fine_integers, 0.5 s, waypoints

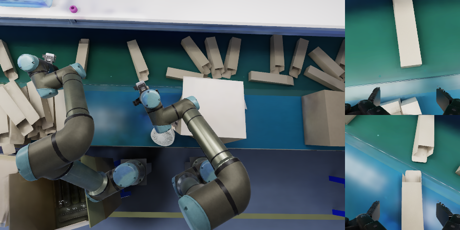R 418 122 214, 37 19 -91, 45 -89 0, 87. L 583 619 179, 29 7 -95, -16 -98 -12, 88. Camera 61 3 1194, 25 -3 -97, -4 -100 3
41848,12212,21403,-28909,-6887,-6307,8689,58252,61887,17878,-30039,2626,-4357,8760

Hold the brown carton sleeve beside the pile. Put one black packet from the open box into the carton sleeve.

41852,12218,21411,-28939,-6791,-6293,8718,43656,63657,22573,-30071,4950,-3890,8760
